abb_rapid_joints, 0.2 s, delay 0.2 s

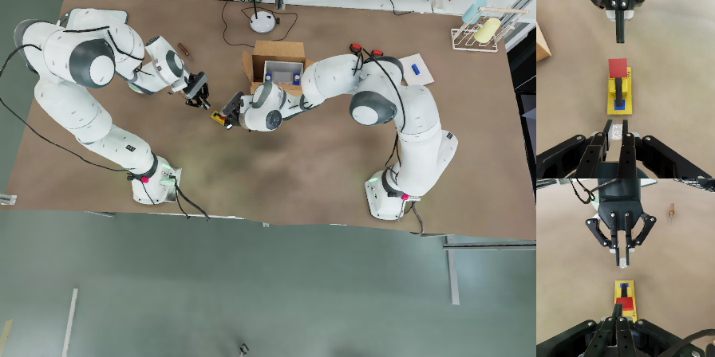R joints 55 41 14 -97 -111 168 110, 256 206 85, 36 62 -70, 86 -51 0, 0. L joints -22 5 -1 -153 -49 143 142, 324 316 53, -23 -40 -89, -86 51 -1, 17. Camera -317 -10 1201, 26 1 -97, 6 -100 1
T_ROB_R: MoveAbsJ [55.0,41.5,14.0,-96.8,-111.2,168.4,109.8], vmax, fine, tool0;
T_ROB_R: g_MoveTo 0.0;
T_ROB_L: MoveAbsJ [-21.7,4.7,-0.7,-153.0,-48.6,143.1,141.8], vmax, fine, tool0;
T_ROB_L: g_MoveTo 16.8;

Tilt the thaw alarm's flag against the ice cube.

T_ROB_R: MoveAbsJ [55.0,41.1,14.0,-97.4,-111.4,168.1,110.6], vmax, fine, tool0;
T_ROB_L: MoveAbsJ [-22.3,5.4,-0.6,-152.8,-48.7,143.7,141.3], vmax, fine, tool0;
T_ROB_L: g_MoveTo 0.0;
